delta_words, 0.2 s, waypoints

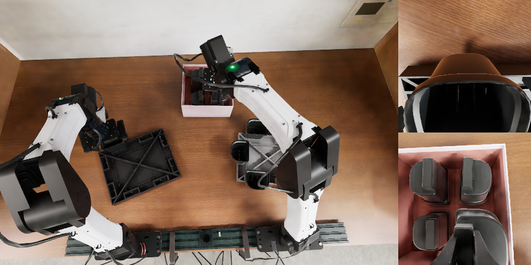R 59 614 435, -2 85 53, 100 3 -2, 12. L -310 711 249, 1 100 -1, 92 0 39, 95. Camera 794, -1 93 37, 100 1 0

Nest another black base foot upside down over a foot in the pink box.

R left 3 down 17 away 1 tipnear 3 ccw 1 tipright 1 close 12 L right 0 ccw 1 open 1
